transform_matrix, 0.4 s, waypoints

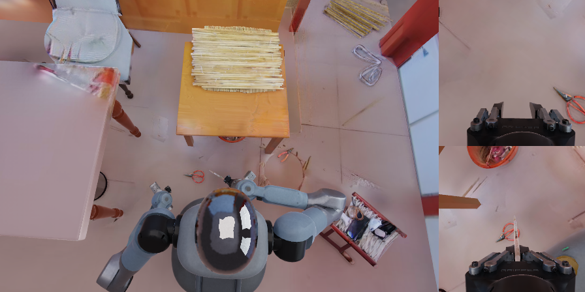R 246 -9 423, 26 30 -92, -55 -73 -40, 8. L 188 361 261, 26 22 -94, 62 -79 -1, 45. Camera 48 17 1706, 29 2 -96, 6 -100 0
right matrix: 0.790 -0.555 0.263 0.246 -0.613 -0.730 0.301 -0.009 0.025 -0.399 -0.917 0.423; gripper: 0.008
left matrix: 0.742 0.616 0.264 0.188 0.577 -0.787 0.216 0.361 0.341 -0.008 -0.940 0.261; gripper: 0.045

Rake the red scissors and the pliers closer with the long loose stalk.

right matrix: 0.636 -0.691 0.344 0.257 -0.770 -0.601 0.216 -0.055 0.058 -0.402 -0.914 0.444; gripper: 0.000
left matrix: 0.742 0.616 0.264 0.188 0.576 -0.788 0.217 0.361 0.342 -0.009 -0.940 0.262; gripper: 0.044
